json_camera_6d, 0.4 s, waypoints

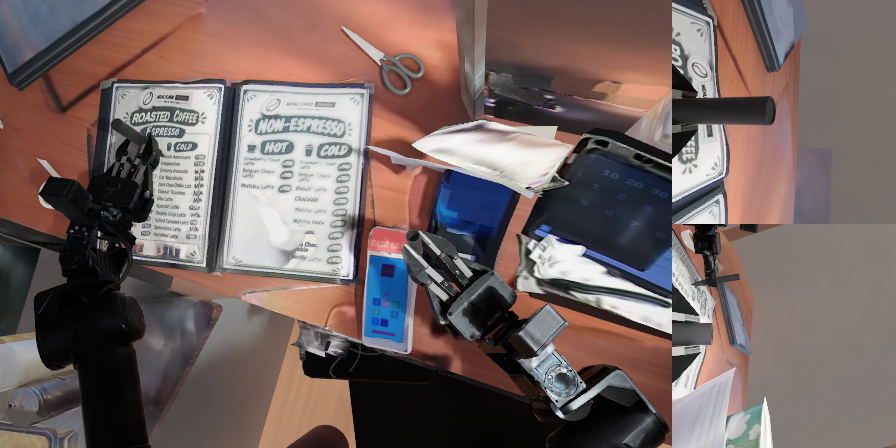R 101 30 700, -68 -72 17, 73 -65 19, 17. L -302 -125 899, 24 -90 37, 96 16 -24, 18. Camera 871, -23 -8 -97
{"right": {"position": [0.101, 0.030, 0.700], "rotation": [0.028, -0.255, -0.966, 0.735, -0.650, 0.193], "gripper": 0.017}, "left": {"position": [-0.302, -0.125, 0.899], "rotation": [-0.158, -0.408, -0.899, 0.958, 0.159, -0.240], "gripper": 0.018}}

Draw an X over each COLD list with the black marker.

{"right": {"position": [0.101, 0.030, 0.700], "rotation": [0.031, -0.252, -0.967, 0.733, -0.652, 0.193], "gripper": 0.001}, "left": {"position": [-0.303, -0.126, 0.900], "rotation": [-0.157, -0.404, -0.901, 0.958, 0.160, -0.239], "gripper": 0.000}}
